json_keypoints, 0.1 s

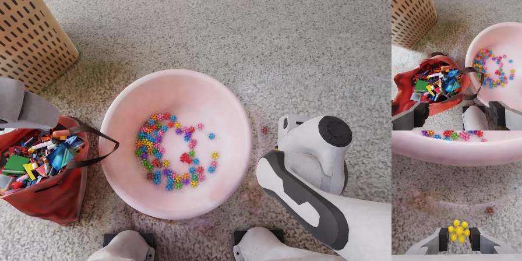R 312 -280 160, 2 5 -100, 99 -13 2, 26. L 329 341 441, -1 2 -100, -1 -100 -2, 77. Camera 190 -10 871, 27 -1 -96, -2 -100 0
{"right": {"points": [309.5, -285.1, 279.5, 289.2, -276.4, 159.3, 335.1, -282.6, 160.1]}, "left": {"points": [330.0, 338.4, 561.5, 328.7, 292.2, 440.5, 330.1, 389.6, 442.5]}}

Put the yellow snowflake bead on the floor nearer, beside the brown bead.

{"right": {"points": [305.0, -300.0, 185.9, 286.0, -286.4, 66.4, 327.3, -291.6, 66.5]}, "left": {"points": [330.0, 338.4, 561.6, 328.6, 292.2, 440.6, 330.1, 389.6, 442.6]}}
